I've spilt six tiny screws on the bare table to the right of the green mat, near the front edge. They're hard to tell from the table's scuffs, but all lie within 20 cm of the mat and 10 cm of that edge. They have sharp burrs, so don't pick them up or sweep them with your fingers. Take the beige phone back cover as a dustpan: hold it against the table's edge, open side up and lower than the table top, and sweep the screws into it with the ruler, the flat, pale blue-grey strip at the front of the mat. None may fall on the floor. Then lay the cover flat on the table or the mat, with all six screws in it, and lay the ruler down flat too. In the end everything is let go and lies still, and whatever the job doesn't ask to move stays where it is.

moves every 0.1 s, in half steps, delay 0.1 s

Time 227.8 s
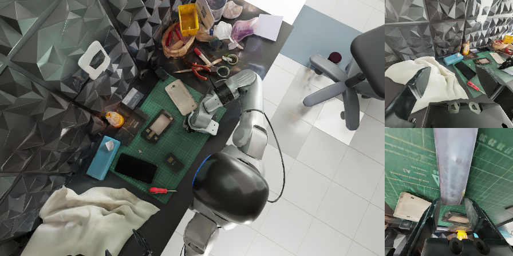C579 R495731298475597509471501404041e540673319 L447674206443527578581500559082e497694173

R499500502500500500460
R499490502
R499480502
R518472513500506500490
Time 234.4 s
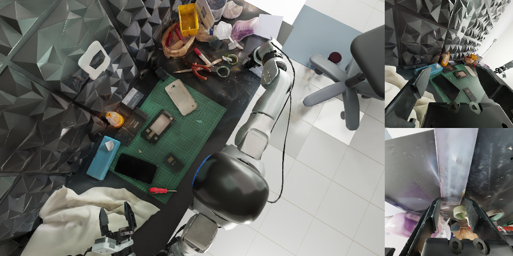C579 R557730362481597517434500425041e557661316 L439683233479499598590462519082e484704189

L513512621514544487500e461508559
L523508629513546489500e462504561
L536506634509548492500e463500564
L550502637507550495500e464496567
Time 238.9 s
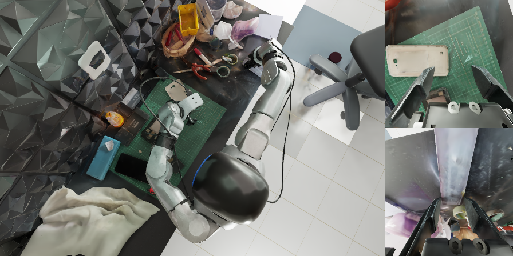C579 R557730362481597517434500425041e557661316 L496725308536591522555499416049e474672253

L496512502500500500477
L497512501499500502490
L500514500
L497514501
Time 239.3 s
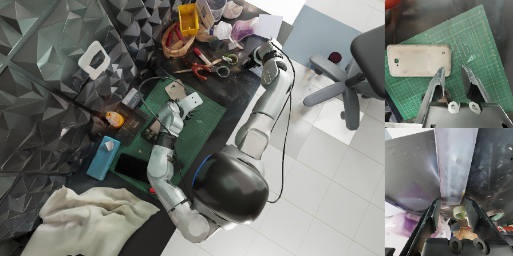C579 R557730362481597517434500425041e557661316 L496726309535591522555500416027e475673253

L497516501
L497516501
L498514499
L498514499
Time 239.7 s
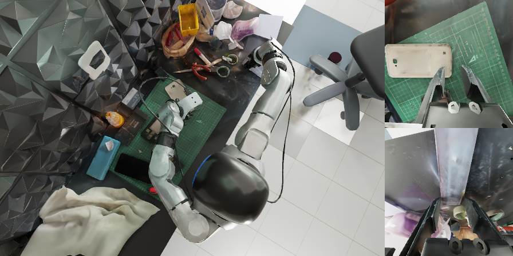C579 R557730362481597517434500425041e557661316 L495727309535591523555500416027e476674254

L499514497
L499516497
L500516496
L499516497
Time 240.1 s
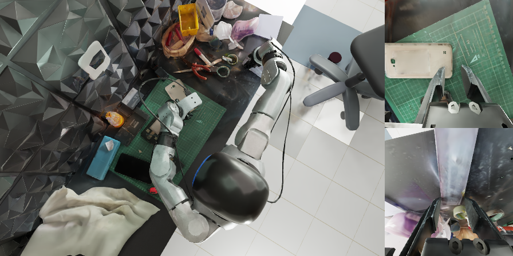C579 R557730362481597517434500425041e557661316 L495729309535591522555499416027e476674254

L501514498
L499512497
L500512496
L500512496
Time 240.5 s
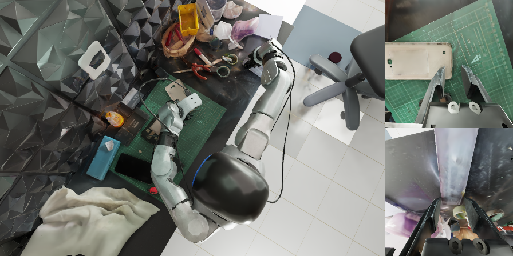C579 R557730362481597517434500425041e557661316 L495730309536591522555499416027e477675254

L499512497
L499512497
L499512497
L502512497
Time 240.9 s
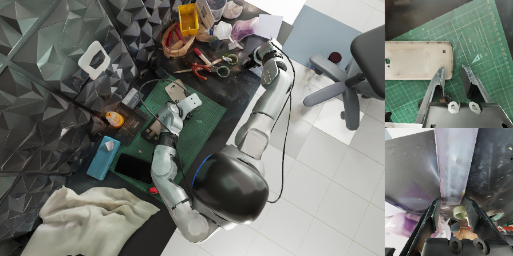C579 R557730362481597517434500425041e557661316 L495731309535591522555499416027e477676254

L499512497
L502512497
L500512496
L500514496
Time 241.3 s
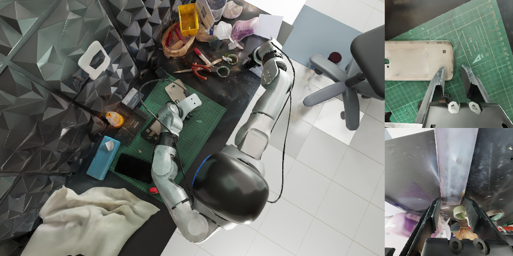C579 R557730362481597517434500425041e557661316 L495731309535591523555500416027e477676254

L500500500500500500500
L500500500
hold
hold
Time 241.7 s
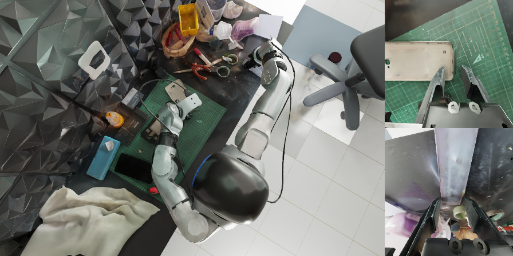C579 R557730362481597517434500425041e557661316 L495731310535591523555500416027e477676254

hold
L503502499500500500473
L503502499500500500473
L503490499500502500487
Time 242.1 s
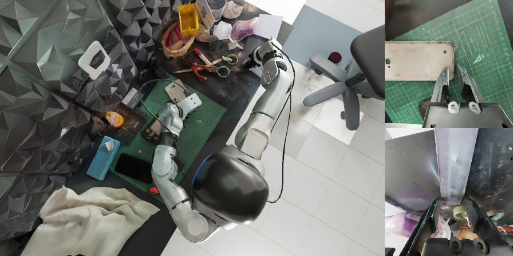C579 R557730362481597517434500425041e557661316 L495731310535591523555500416001e477676254

L501482498
L501466498
L501458498
L503450499
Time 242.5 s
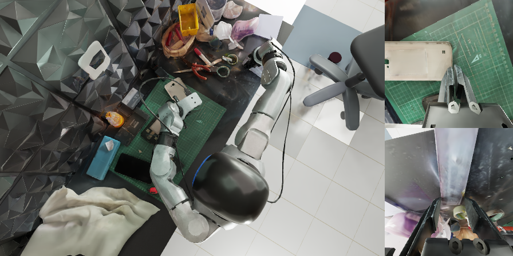C579 R557730362481597517434500425041e557661316 L495727310534591523554501416001e476673254

L505450499
L503466499
L503486499
L500496500
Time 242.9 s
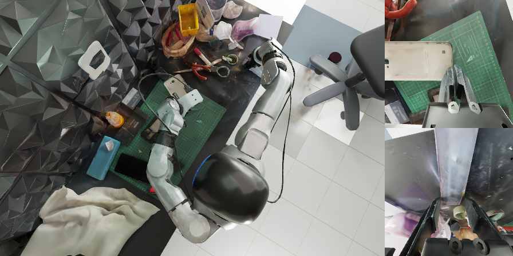C579 R557730362481597517434500425041e557661316 L495721310535591523554501416001e475670254

hold
hold
hold
hold
hold
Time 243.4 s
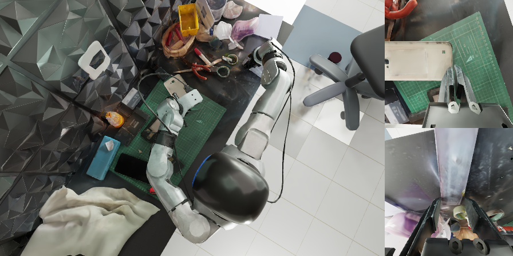C579 R557730362481597517434500425041e557661316 L495720310535591523554500416001e475669254

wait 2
L515498502502508501500e505498503
L555492502506528501500e518490513
L610490494509558505500e535482523
L657496473509586508500e556476530
L678508444507602508500e570474531
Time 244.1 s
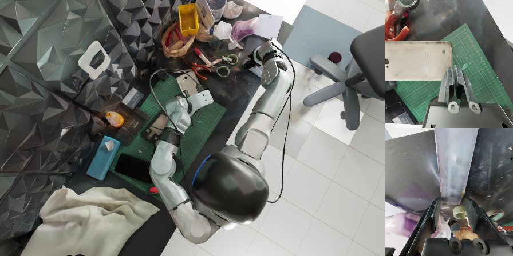C579 R557730362481597517434500425041e557661316 L512718309538591517526506404001e481666257

L669526411500608507500e574476524
L644540387492602507500e575482518
L607546379487590506500e567490511
L569544392485570505500e553496505
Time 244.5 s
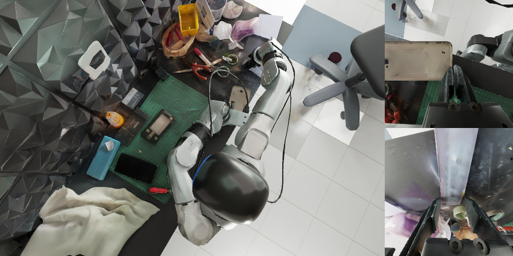C579 R557730362481597517434500425041e557661316 L539723290535593489461504408001e493662261

L536532426487544502500e531500502
L514516464492518498500e513502501
L503504490
hold
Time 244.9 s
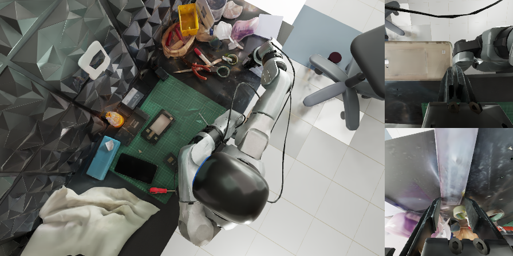C579 R557730362481597517434500425041e557661316 L544726280530593478443498418001e499662262

hold
L500502504
L500502504
L500500504
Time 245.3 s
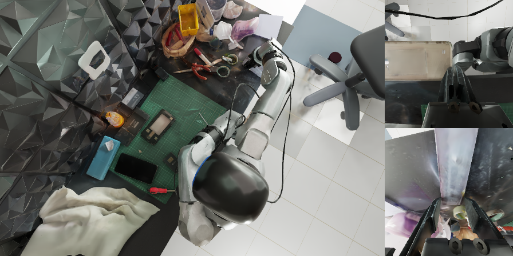C579 R557730362481597517434500425041e557661316 L544727281530593478444499417001e499662262

hold
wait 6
L500504500
L501508503
L501510503
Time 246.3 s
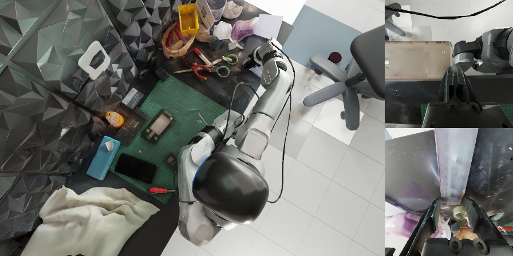C579 R557730362481597517434500425041e557661316 L544727281532592478445499416001e499662262

L502510501
L503512499
L502512501
L500512500
